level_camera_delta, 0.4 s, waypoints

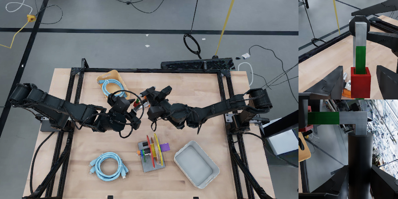R -3 750 381, -70 1 71, 29 -91 30, 20. L -56 765 334, 66 38 65, 71 -2 -71, 34. Camera 1029, 0 91 42, 100 0 0

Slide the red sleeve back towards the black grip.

R501498501500500500480 L492498491500500500501
